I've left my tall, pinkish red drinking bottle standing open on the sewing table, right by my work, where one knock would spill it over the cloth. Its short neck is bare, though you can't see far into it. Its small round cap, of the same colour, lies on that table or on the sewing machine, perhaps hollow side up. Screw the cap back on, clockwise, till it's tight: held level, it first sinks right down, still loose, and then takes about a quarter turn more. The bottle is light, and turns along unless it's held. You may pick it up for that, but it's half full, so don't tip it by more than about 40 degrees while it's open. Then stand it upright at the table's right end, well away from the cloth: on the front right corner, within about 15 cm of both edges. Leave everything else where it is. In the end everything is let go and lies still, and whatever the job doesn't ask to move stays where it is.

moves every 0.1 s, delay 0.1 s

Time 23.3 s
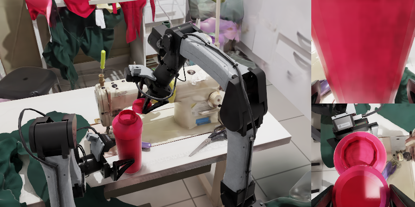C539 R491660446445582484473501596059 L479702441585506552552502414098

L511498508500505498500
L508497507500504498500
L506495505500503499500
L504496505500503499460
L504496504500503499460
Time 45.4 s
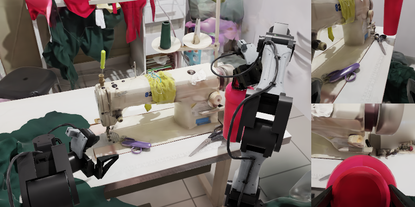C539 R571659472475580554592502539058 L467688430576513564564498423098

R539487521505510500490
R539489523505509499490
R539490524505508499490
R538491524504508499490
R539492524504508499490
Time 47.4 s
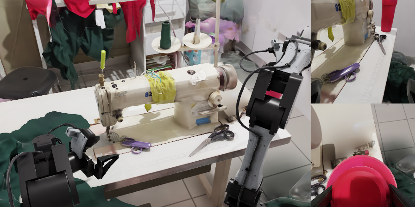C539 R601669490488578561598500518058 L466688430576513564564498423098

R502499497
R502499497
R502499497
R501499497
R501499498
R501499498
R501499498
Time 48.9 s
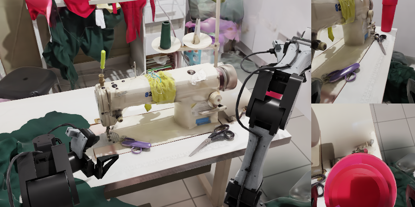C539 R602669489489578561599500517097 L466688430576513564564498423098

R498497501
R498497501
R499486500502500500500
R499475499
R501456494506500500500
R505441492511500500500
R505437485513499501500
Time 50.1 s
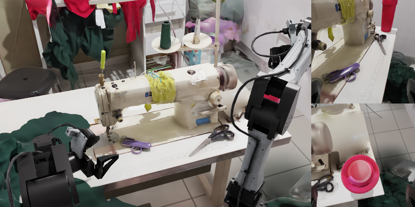C539 R603646481490571570599500515097 L466688430576513564564498423098

R499494504503497501500
R499495505503497501500
R500495504502498500500
R501499503
R502502503
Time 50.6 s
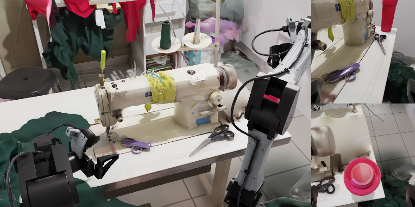C539 R602643481488569571599499517097 L466688430576513564564498423098

R502505502
R501505501
R501503500
hold
hold
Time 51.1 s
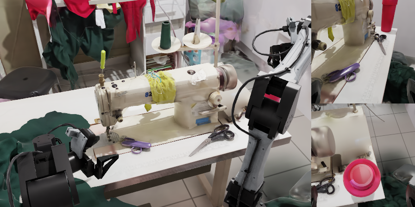C539 R602644482487569571598500518097 L466688430576513564564498423098

hold
hold
hold
hold
hold
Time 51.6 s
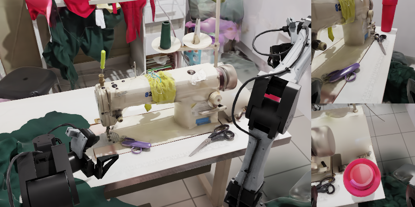C539 R602644482487569571598500518097 L466688430576513564564498423098

hold
hold
hold
hold
hold
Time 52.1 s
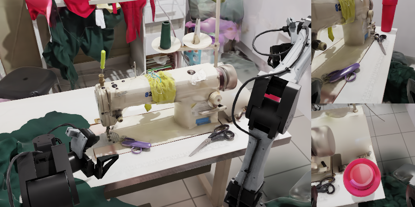C539 R603644482487569571598500518097 L466688430576513564564498423098

done
